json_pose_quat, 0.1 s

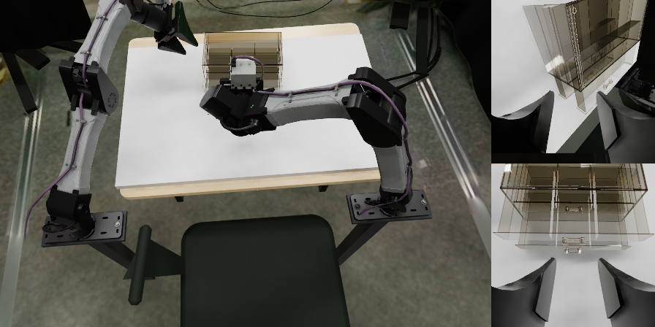R 304 -35 119, 92 -8 -38, -8 -100 2, 54. L 484 112 139, 12 -72 -68, -21 -69 70, 55. Camera -303 -6 921, 45 -2 -89, -7 -100 -1
{"right": {"position": [0.304, -0.035, 0.119], "rotation": [0.030, 0.831, -0.026, 0.555], "gripper": 0.054}, "left": {"position": [0.484, 0.112, 0.139], "rotation": [0.389, 0.913, -0.075, 0.095], "gripper": 0.055}}

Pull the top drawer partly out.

{"right": {"position": [0.304, -0.035, 0.116], "rotation": [0.032, 0.833, -0.022, 0.551]}, "left": {"position": [0.483, 0.112, 0.137], "rotation": [0.387, 0.914, -0.073, 0.092], "gripper": 0.054}}
